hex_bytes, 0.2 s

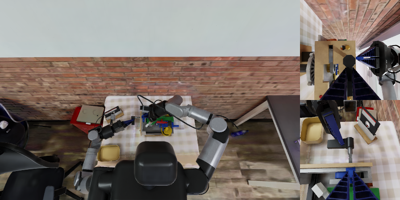R -44 1025 384, -70 71 1, -1 -2 100, 8. L -125 1058 364, 87 0 49, -1 -100 1, 10. Camera 1296, 0 89 45, 100 0 0

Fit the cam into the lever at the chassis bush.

800800800800800800FFF7F47FE818800800800F92
